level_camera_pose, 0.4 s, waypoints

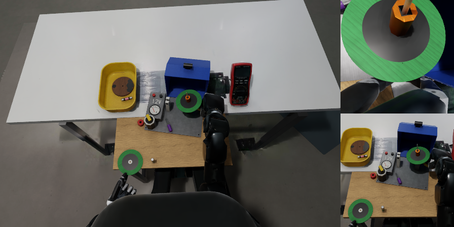R 94 797 380, -29 92 24, 22 -18 96, 0, tips -6 97 165, -6 127 173, -16 96 119, -34 97 119, -51 98 109. L -214 851 118, 35 -19 92, 5 98 19, 16, tips -13 98 169, -14 141 176, 1 103 122, 22 107 121, 38 109 117. Camera 853, -4 91 40, 100 5 0
R524699345471592524522482596000t500500500i500500500m500500500r500500500l500500500 L447713280535481592505598519016t500500500i500500500m500500500r500500500l500500500

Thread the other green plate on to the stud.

R523700345470593523522483596000i500499500 L447713281534481592506598518023i500499500
